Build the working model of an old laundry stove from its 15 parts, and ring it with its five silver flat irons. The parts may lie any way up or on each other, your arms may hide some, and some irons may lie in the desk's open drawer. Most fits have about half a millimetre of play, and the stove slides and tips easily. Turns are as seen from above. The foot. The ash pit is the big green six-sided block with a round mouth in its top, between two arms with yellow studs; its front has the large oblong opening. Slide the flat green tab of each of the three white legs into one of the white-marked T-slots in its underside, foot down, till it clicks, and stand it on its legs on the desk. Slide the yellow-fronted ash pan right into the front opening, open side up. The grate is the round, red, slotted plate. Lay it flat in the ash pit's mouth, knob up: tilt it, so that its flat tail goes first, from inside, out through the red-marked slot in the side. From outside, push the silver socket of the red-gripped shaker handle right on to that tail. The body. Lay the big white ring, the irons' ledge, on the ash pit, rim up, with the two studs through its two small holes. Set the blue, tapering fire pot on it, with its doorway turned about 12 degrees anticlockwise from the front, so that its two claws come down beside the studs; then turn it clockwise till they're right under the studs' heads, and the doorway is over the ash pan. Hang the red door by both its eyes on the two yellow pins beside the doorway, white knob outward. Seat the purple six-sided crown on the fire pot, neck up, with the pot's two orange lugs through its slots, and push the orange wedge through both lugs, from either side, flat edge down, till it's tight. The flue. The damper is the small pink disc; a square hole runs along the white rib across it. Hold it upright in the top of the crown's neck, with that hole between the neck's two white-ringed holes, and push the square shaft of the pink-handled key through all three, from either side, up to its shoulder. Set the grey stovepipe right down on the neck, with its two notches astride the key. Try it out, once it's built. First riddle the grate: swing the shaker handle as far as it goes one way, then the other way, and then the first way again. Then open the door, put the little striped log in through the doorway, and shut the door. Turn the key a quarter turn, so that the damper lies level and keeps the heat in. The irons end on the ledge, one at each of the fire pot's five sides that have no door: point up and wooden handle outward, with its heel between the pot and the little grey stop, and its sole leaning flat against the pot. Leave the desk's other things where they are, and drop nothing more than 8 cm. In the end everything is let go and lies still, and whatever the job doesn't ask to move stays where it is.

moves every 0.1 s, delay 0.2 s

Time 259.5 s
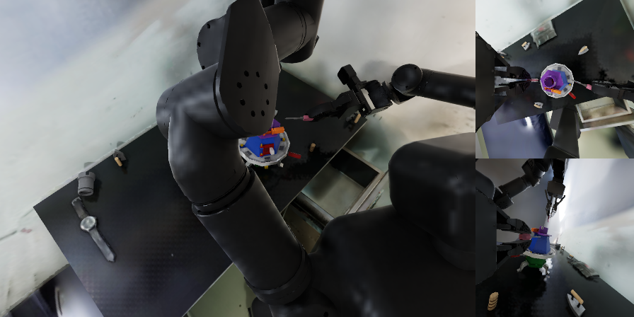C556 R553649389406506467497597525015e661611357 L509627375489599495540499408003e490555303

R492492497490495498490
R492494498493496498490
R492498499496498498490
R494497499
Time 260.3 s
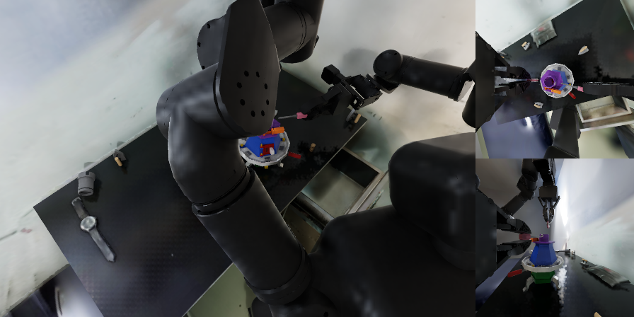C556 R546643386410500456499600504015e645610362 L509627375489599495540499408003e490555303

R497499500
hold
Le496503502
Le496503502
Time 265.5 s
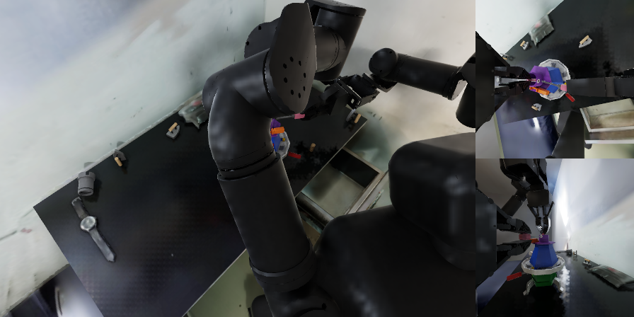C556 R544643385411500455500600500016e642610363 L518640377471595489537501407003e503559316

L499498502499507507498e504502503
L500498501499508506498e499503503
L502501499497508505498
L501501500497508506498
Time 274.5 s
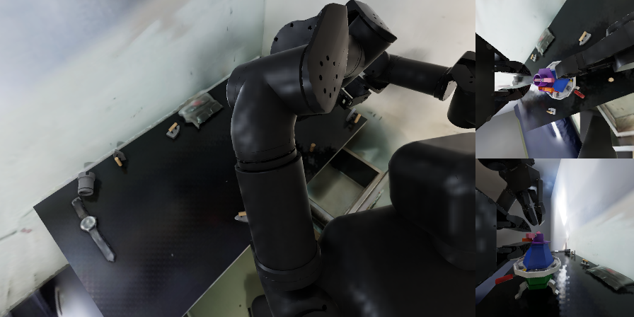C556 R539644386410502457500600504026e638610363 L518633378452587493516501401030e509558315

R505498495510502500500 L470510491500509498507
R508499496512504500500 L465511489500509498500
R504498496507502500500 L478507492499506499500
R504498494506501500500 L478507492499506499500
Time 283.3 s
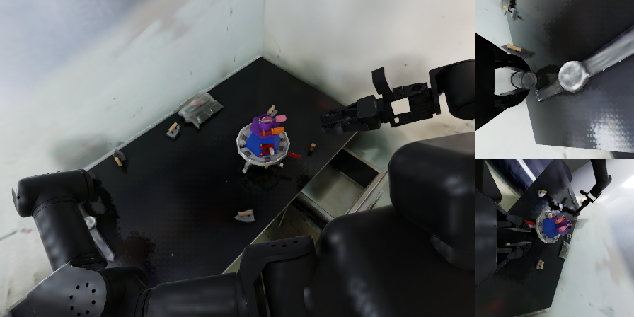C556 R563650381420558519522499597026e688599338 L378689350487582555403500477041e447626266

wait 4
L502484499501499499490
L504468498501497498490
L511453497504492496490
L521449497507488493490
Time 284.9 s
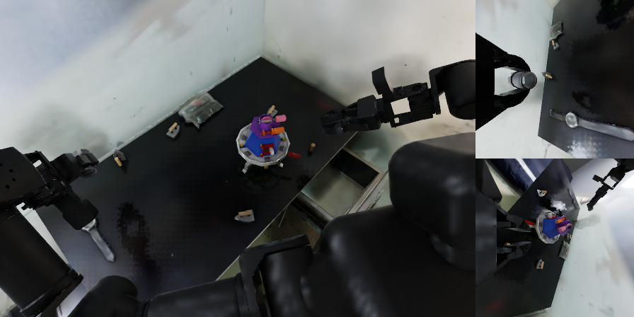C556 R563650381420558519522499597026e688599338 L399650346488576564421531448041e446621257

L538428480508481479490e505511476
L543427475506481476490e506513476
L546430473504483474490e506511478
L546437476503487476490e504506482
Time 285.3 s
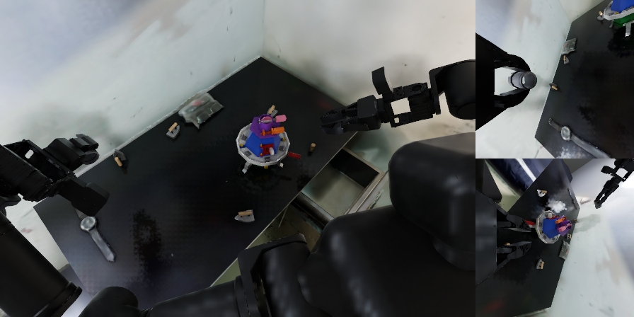C556 R563650381420558519522499597026e688599338 L407631345487571570436548440041e447623253

L542454488503491482490
L540468497503491485490
L539483502503493487490
L538492505502495490490
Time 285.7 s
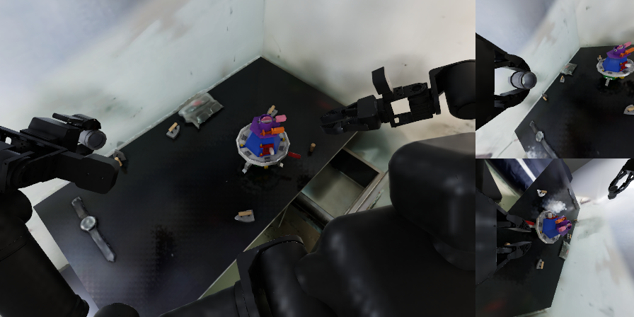C556 R563650381420558519522499597026e688599338 L425609338497570572468567433041e449626247

L536497506501495490490e504504488
L523498504501498494490e503498488
L522502503500498494490
L530501506500496490490
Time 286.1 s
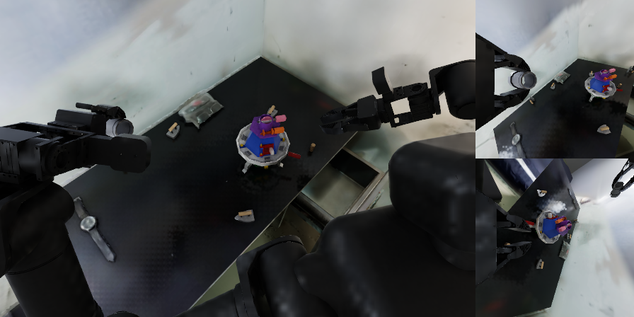C556 R563650381420558519522499597026e688599338 L439605340502568574484573433041e450629244

L537499507500496489490
L523499504500497494490
L523500504500498494490
L530500506500497490490e501494494
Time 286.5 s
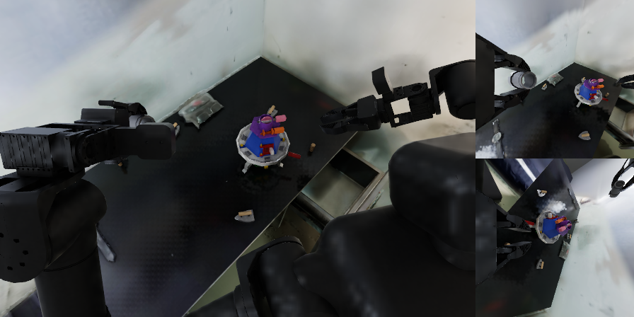C556 R563650381420558519522499597026e688599338 L450605342508567574498574433041e451630242

L537500507500497489490e500492494
L522501504499497494490
L522501504499498494490
L530499506499497489490
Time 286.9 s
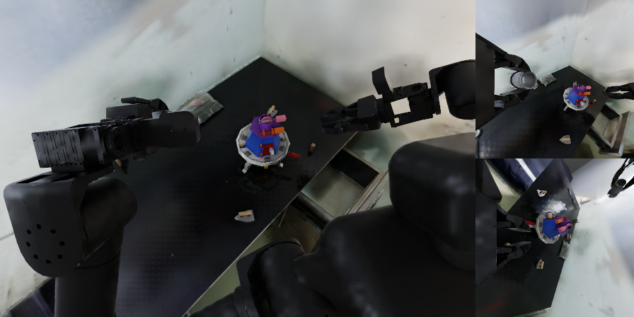C556 R563650381420558519522499597026e688599338 L462605344514566574511573433041e451628241

L536499507498497489490
L536500507498498489490
L536500507498498488490
L534500506498498489490
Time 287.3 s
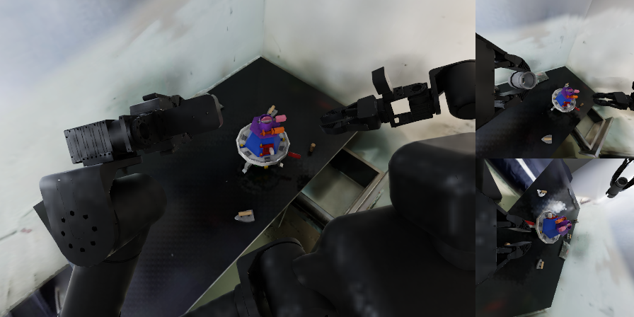C556 R563650381420558519522499597026e688599338 L474605347521565573525569432041e449625243

L534499506497498489490
L535499507497498488490
L531499506497498490490
L530501508496498489490
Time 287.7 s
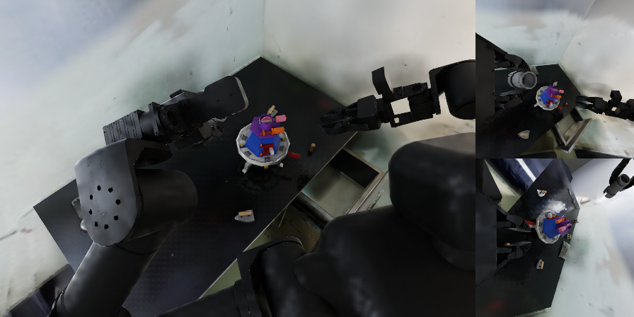C556 R563650381420558519522499597026e688599338 L489605350531563571540560430041e447619247

L531502511496498487490
L524503510496498490490
L519508515495498490490
L519513522495498488490
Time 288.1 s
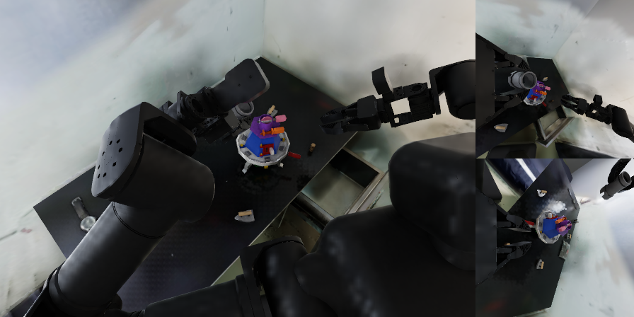C556 R563650381420558519522499597026e688599338 L503606354540561569551547428041e446610252

L515514520495499489490
L514515520494499489490
L515517525493499488490
L513518523493499489490
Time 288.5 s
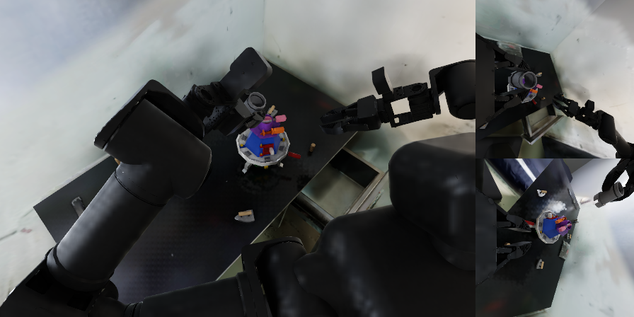C556 R563650381420558519522499597026e688599338 L510610361548558566559534427041e446604255

L512518522494499489490
L512516521494499490490
L510517518494499491490
L508512514496500493490
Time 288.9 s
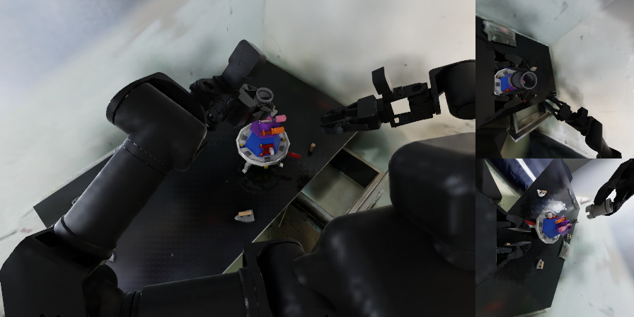C556 R563650381420558519522499597026e688599338 L516616371557554562564517425041e446599261

L505512510496500495490
L504511508497500497490
L503510506498500498490
L503508505499500498490
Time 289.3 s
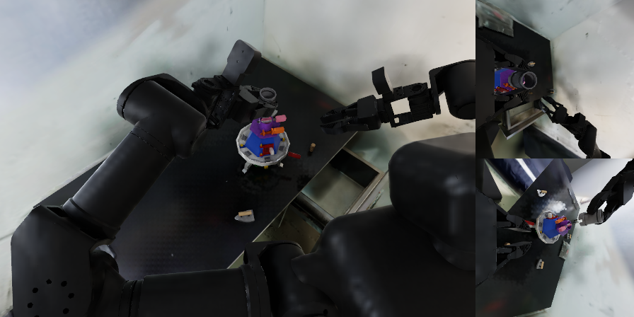C556 R563650381420558519522499597026e688599338 L520621376562552559566507425041e447597265

L503506504499499498490
L503506503499500498490
L503506503499500498490
L502507504
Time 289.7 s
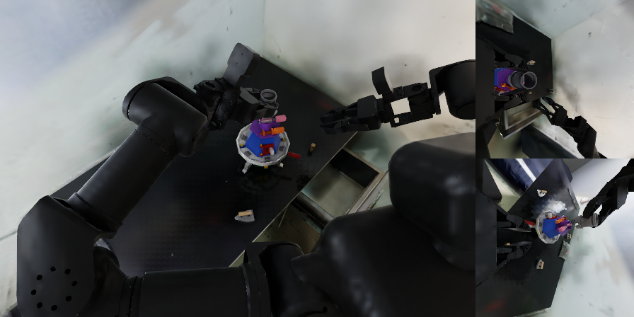C556 R563650381420558519522499597026e688599338 L521624378563552558566503425041e447597267

L502505503499500499490
L501503502
hold
hold
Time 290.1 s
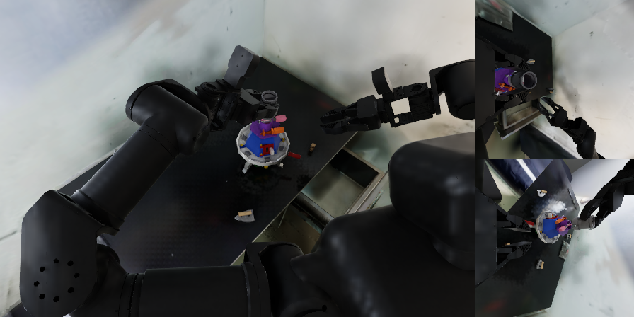C556 R563650381420558519522499597026e688599338 L522626379564551558566501425041e447597268

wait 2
L500504500
L500507500
L500509499
L500505499
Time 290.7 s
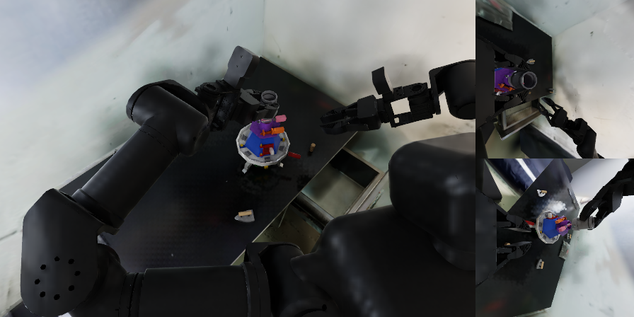C556 R563650381420558519522499597026e688599338 L522627380564551558566501425041e447597268

L500505500
L501505500
L501507499
L500506500
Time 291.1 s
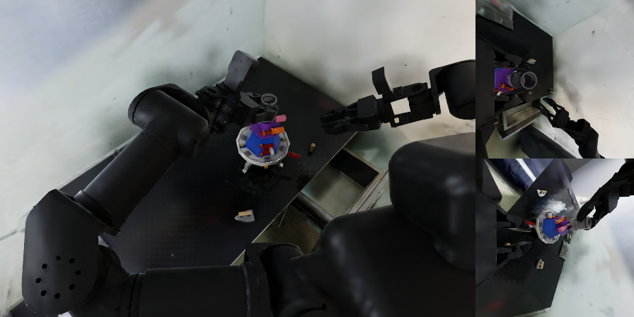C556 R563650381420558519522499597026e688599338 L522629380564551557566501425041e447598268

L500504500
L500502500
hold
hold
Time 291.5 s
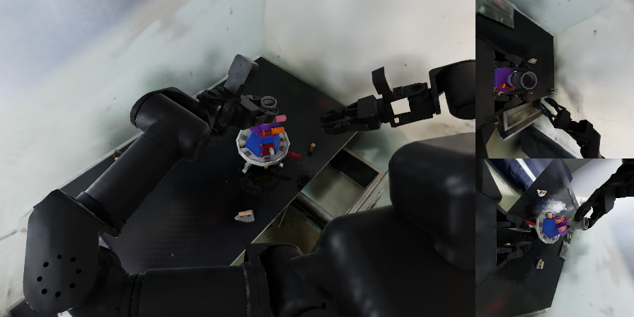C556 R563650381420558519522499597026e688599338 L522631380564551557566501425041e446598268

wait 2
L500501499
L500502500
hold
L500502500
L500502500
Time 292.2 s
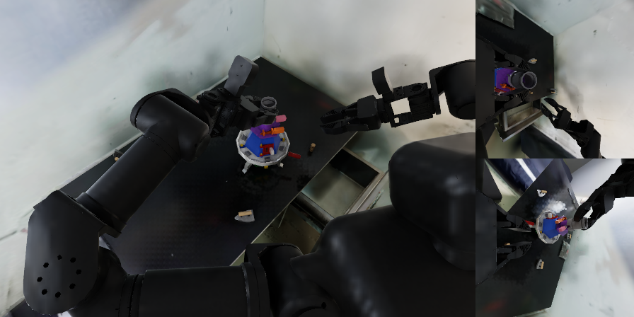C556 R563650381420558519522499597026e688599338 L522632379564551557566501425041e446599268

L500503500
L500503500
L500504500
L500502500
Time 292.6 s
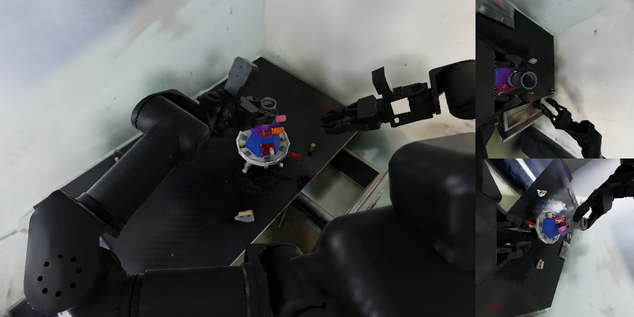C556 R563650381420558519522499597026e688599338 L522633380564551557566501425041e446599268

hold
hold
hold
L500503500
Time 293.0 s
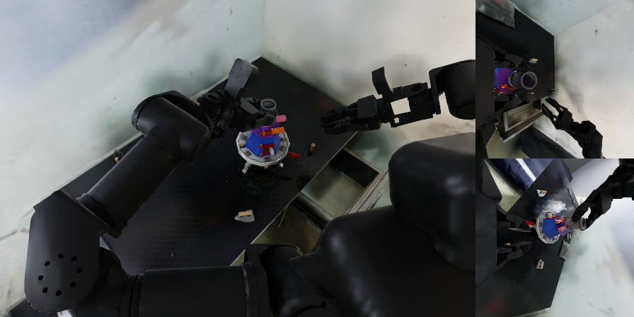C556 R563650381420558519522499597026e688599338 L522633380564551557566501425041e446599268

L500505499
L500507499
L500506500
L500504500
hold
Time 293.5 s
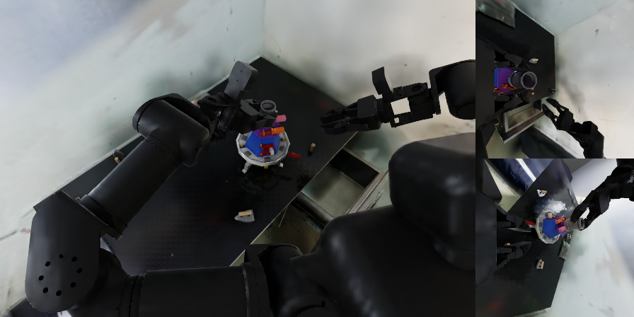C556 R563650381420558519522499597026e688599338 L522635379564551558566501425041e446600268

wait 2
R495510491500502497500 L500500500500500500514
R489521482500504494500 L500500500500500500511
R490519481499501495500 L500500500500500500508
R491519482499502495500 L498498498
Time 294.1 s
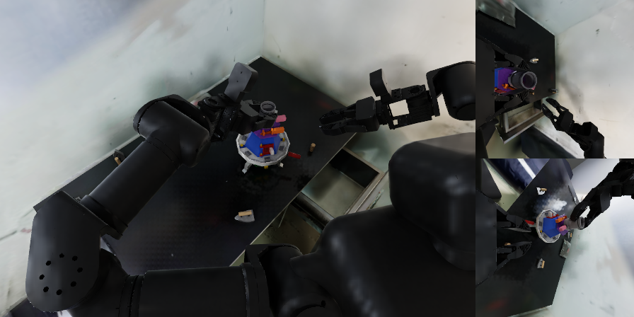C556 R561652380423559522525498597026e686599339 L522636379564551557566501425044e446600268

R489523482500505493500 L496497496
R486527474499503492500 L495496495
R485528480499502494500 L488490489
R482529486500502495500 L481484483
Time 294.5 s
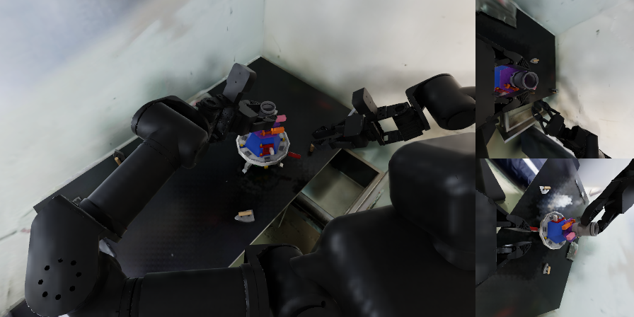C556 R557660372429566526530496595026e680598345 L521636379564551558567501425049e446601266

R490519492499501497500 L474486483500498500500
R497506497 L470493484500496501500
R501500502 L477497488500496501500
L478503491499495501500
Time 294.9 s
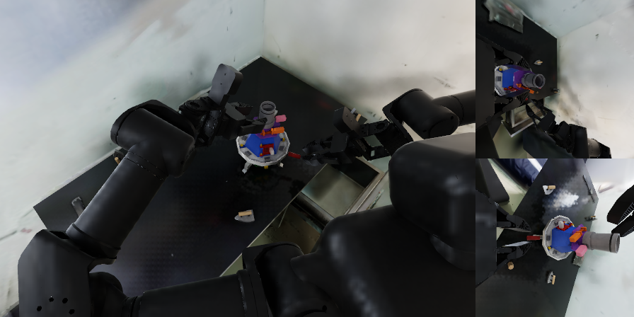C556 R551669367434570526532494595026e671599352 L512632372563552558568500426049e446607259

L473511492499493501500
L471513492499493501500
L472513492498493501500
L471514492498492501500
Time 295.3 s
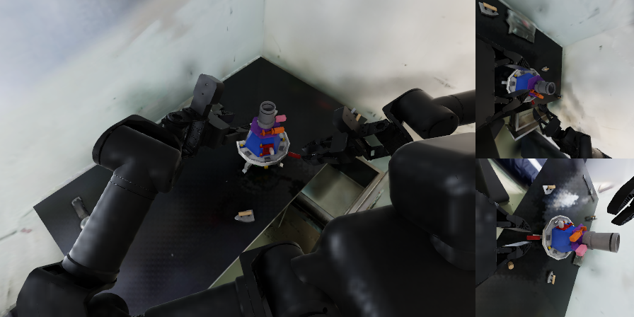C556 R551669367434570526532494595026e671599352 L501635368556554563574501433049e446615252

L472515492498493500500
L473515492498493500500
L473514492499493501500
L477512493499494501500
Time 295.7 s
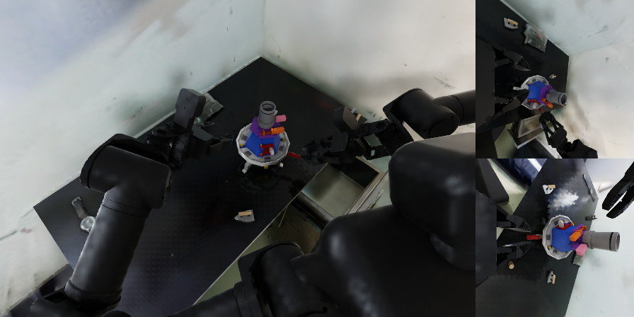C556 R552669367434570526532495595026e671599351 L489641365549556567581500441049e448622246

L483510494499495500500
L487507496499497500500
L489506496499497500500
L490505497
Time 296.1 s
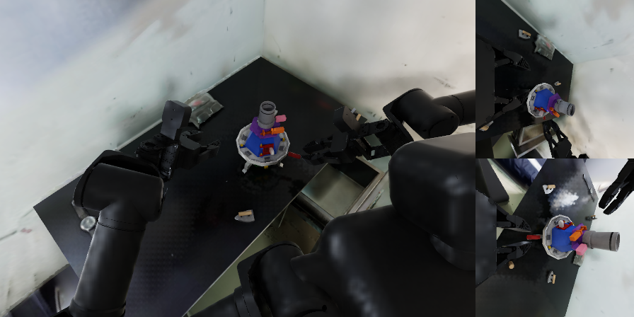C556 R552669367434570526532495595026e671599351 L480646363543557570585500448049e450627241

L491504498500498500500
L493502498500498500500
L493502498
L494502498499498500500
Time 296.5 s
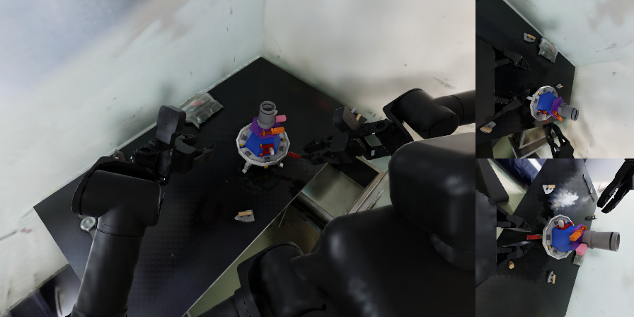C556 R552669367434570526532495595026e671599351 L476649362540558571587500451049e451629240

L494502498
L494501499
L496501499
hold
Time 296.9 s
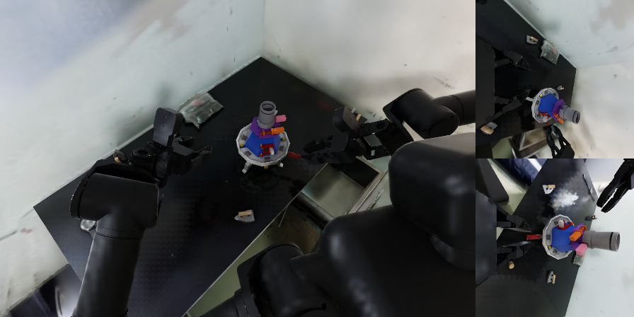C556 R552669367434570526532495595026e671599351 L474650361539558571588500452049e452630239

hold
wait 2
R495505503499500501500
R492510505498500502500
R494509502
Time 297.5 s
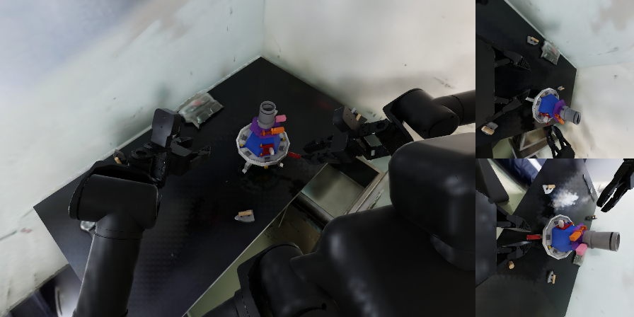C556 R551669368434570526532495595026e671599352 L473650361539558571588500452049e452630239

R495508501
R493507501
R494507501
R496504500
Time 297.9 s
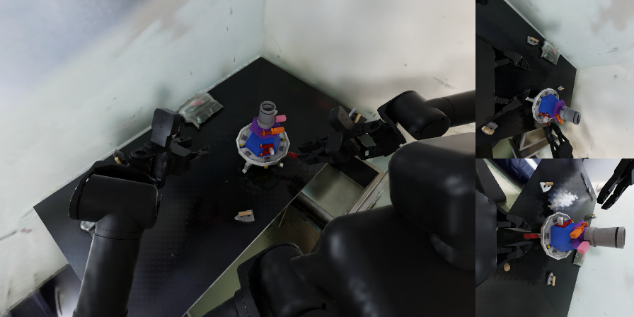C556 R549672369433569525533497594026e669601353 L473650361539558571588500452049e452630239

R496504500
R495505500
R495506501
R495505501
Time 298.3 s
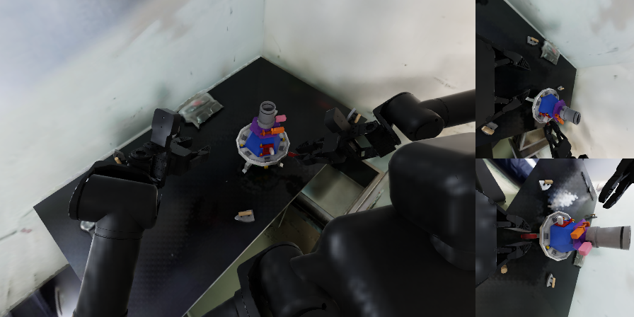C556 R547674370433569525533497595026e667602354 L473650361539558571588500452049e452630239

R496505500
R498503499500500500475
R499501499500500500475
R499501499500500500483
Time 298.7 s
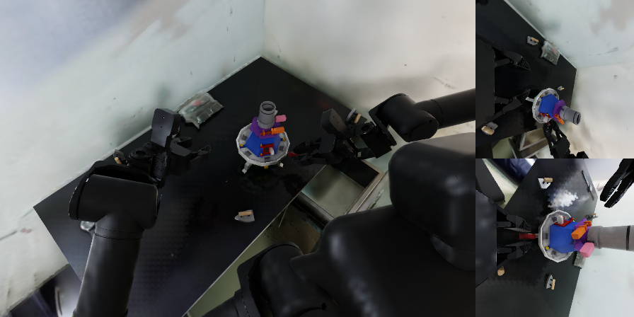C556 R545675370433569525533497594022e666603355 L473650361539558571588500452049e452630239

R499501499500500499489
R499500499500499499489
R499500499500499500489
hold
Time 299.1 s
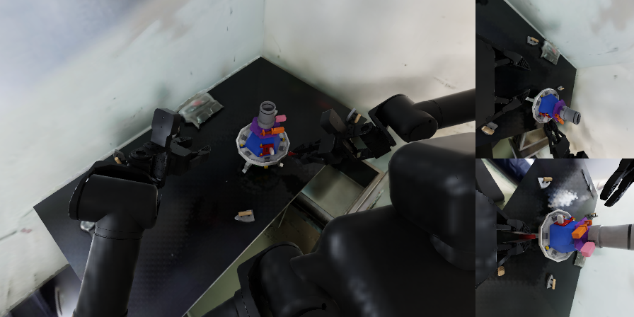C556 R545676370433570526533497594013e665603355 L473650361539558571588500452049e452630239

hold
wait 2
R501500503500496500490
R502500507500493500490
R504500513500490500490
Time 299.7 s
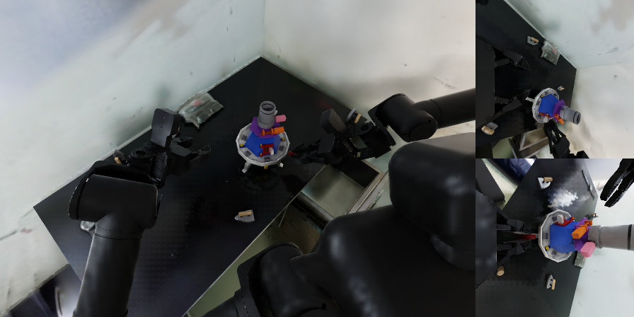C556 R545676370432569524531498595013e665602355 L473650361539558571588500452049e452630239

R504500515501488500490
R503500516501488499490
R502500516500488499490
R502500514500490499490
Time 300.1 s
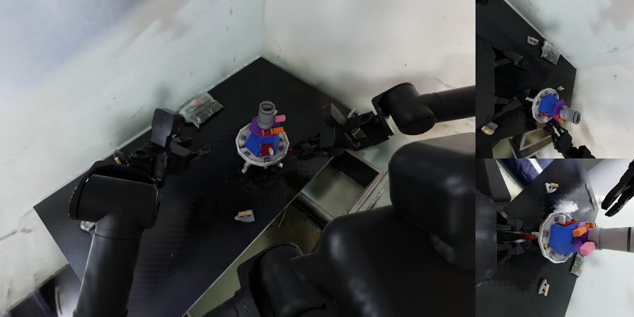C556 R546676374429569512515498599013e667602354 L473650361539558571588500452049e452630239

R501500512501492500490
R500500508501495500490
R500500504
R500500500500503500490
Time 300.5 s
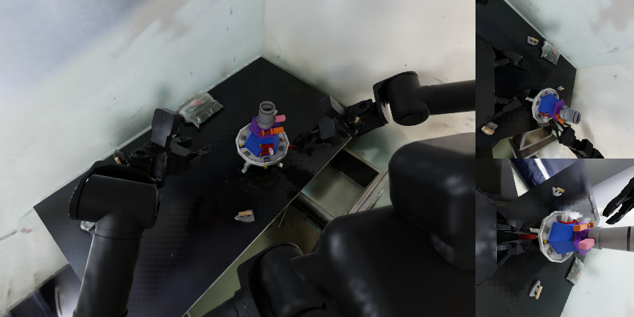C556 R546676378428569502500498600013e666601355 L473650361539558571588500452049e452630239

R500500497500507500490
R501500492500509500490
R501500490500510499490
R499500488500511499490
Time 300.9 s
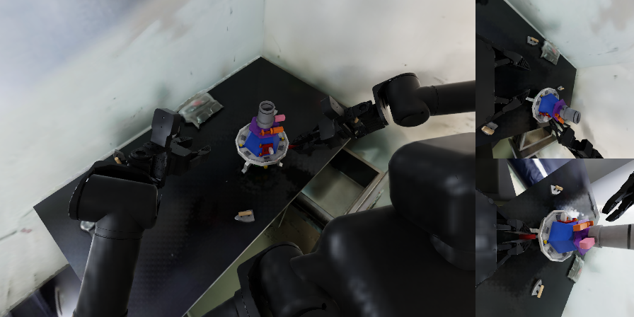C556 R546676378428569506507498600013e666601355 L473650361539558571588500452049e452630239

R499500487501512500490
R498500485500513500490
R497500484499513500490
R495500485500513500490
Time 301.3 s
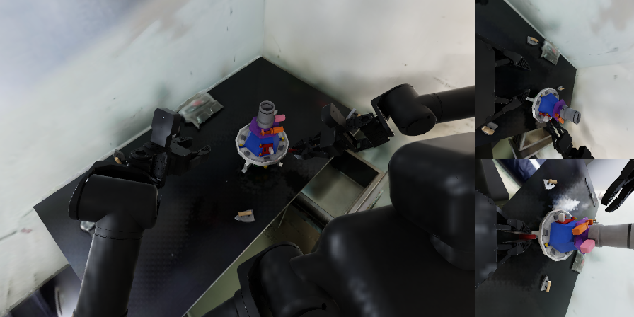C556 R546676373431569520525497597013e666602355 L473650361539558571588500452049e452630239

R495500484500514500490
R494500485500513500490
R493500486500512500490
R493500487500511500490
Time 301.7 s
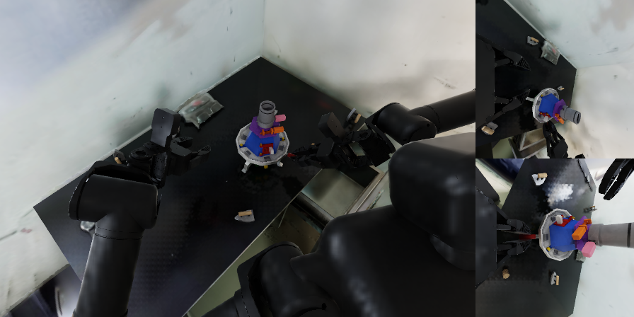C556 R544676368437569534545497589013e662605357 L473650361539558571588500452049e452630239

R493500488500510500490
R494500490500508500490
R494500491499507500490
R496500493499504500490
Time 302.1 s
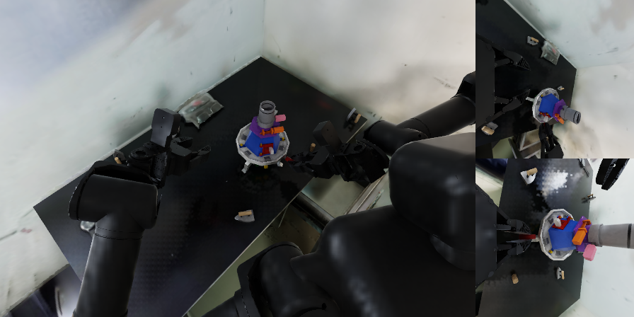C556 R542676364443569545560497580013e655609360 L473650361539558571588500452049e452630239

R498500496
R501500500500497500490
R503500503500494500490
R505500507500491499490
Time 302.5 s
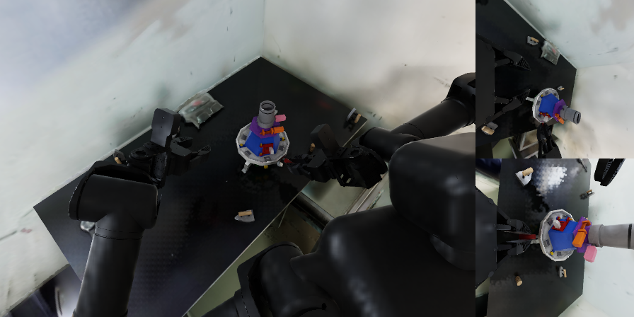C556 R541676362445569547563498577013e653610360 L473650361539558571588500452049e452630239

R506500509501490499490
R508499512501489500490
R508500514500488500490
R507500515501487499490
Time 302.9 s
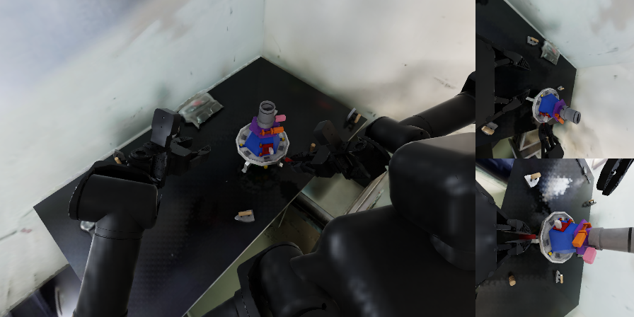C556 R542676364439569538552498586013e658607359 L473650361539558571588500452049e452630239

R507499516501487499490
R506499516501487500490
R505500517501486500490
R504500516500487499490
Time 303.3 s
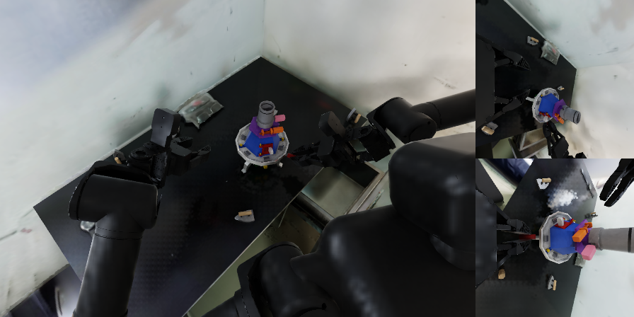C556 R545676369432569525533498594013e665603356 L473650361539558571588500452049e452630239

R504499514500490499490
R503499511501493500490
R502500509501495500490
R501500508500495500490
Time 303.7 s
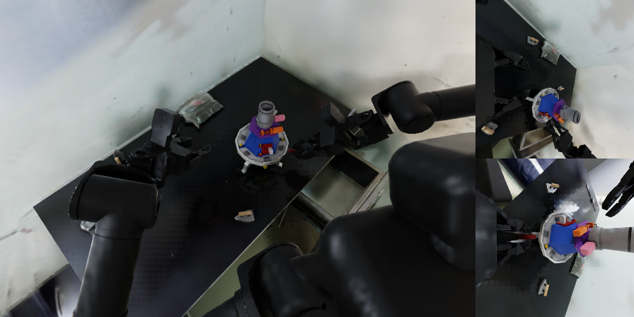C556 R546676374429569512515498599013e667602354 L473650361539558571588500452049e452630239

R501500509500494500490
R501500507500496500490
R500500506500496499490
R500500506501495499490
